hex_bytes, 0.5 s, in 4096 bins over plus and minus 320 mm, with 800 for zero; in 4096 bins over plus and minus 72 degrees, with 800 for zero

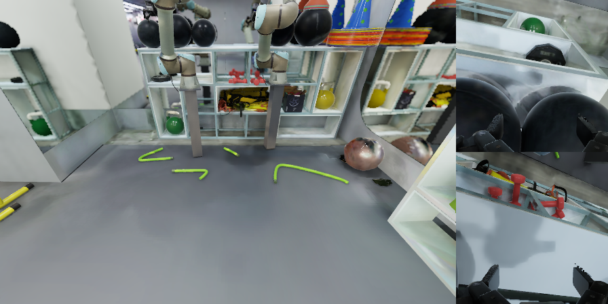R 246 -47 1865, -23 91 34, -94 -12 -32, 88. L -591 -75 1835, -9 87 48, -99 -1 -17, 88. Camera 971, 0 54 84, 100 1 0

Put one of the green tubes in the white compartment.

A28B0295F633A976C5000800800800800800800000
